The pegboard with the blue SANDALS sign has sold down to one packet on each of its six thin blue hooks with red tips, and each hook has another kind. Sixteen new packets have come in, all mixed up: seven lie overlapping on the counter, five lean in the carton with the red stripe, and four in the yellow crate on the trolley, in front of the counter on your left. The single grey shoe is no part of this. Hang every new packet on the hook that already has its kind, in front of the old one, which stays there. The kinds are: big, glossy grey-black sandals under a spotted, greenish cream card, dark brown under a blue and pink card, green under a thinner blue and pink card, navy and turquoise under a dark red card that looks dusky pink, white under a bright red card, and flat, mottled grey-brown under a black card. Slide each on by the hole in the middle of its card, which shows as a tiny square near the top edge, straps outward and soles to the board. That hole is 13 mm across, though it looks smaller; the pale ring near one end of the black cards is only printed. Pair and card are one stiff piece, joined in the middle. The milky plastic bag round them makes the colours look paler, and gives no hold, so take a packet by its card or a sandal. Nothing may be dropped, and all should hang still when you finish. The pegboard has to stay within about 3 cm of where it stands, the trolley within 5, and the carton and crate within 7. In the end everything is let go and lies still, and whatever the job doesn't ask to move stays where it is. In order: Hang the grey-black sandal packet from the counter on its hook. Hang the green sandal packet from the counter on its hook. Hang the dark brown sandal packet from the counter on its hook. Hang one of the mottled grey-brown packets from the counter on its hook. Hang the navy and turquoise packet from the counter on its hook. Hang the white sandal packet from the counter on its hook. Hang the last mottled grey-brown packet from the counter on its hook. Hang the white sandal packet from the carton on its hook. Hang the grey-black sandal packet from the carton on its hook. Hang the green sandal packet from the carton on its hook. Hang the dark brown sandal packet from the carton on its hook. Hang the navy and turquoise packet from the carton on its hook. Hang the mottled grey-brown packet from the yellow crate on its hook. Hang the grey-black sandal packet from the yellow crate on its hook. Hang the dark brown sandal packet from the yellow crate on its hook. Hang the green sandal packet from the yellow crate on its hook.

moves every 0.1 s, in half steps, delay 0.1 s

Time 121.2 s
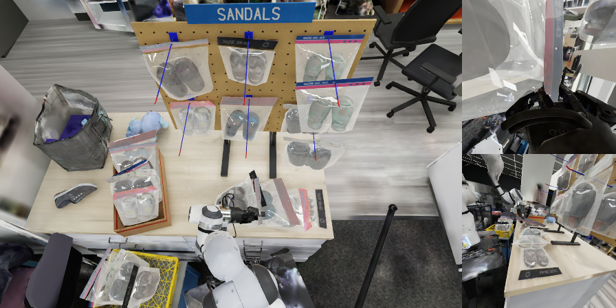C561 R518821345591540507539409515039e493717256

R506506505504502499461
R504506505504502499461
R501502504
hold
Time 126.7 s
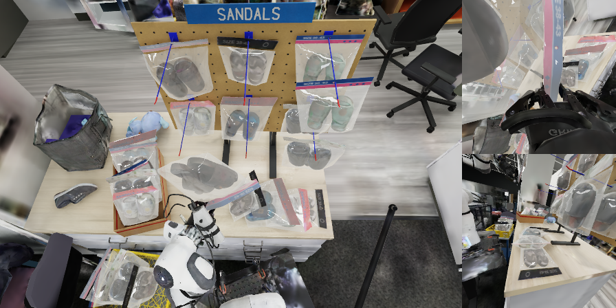C561 R464748337525554581545567441039e504745184

R462418511534498550490
R464414513534498550490
R467412514534498550490
R471412515534496550490
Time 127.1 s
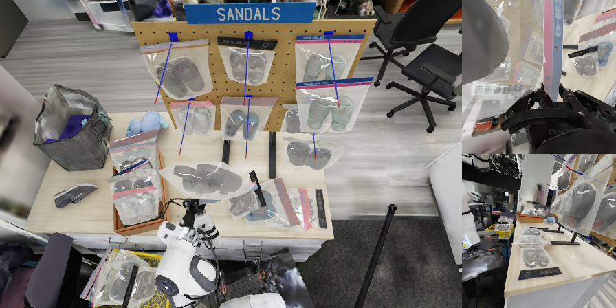C561 R457738339513544589528584454039e504746183

R473410514532496551490
R475410514532496551490
R476410511532496551490
R478410511531496549490
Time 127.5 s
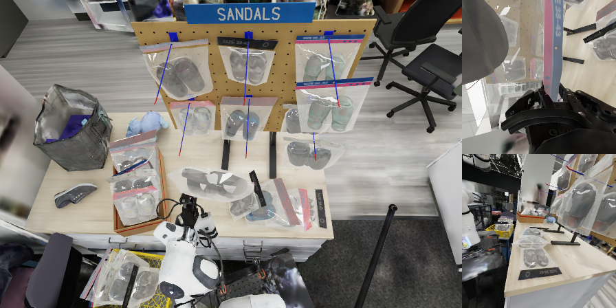C561 R451727342502532595506594468039e500746183

R480412510530496550490
R480416510530494550490
R478418511528494550490
R478420511528494550490
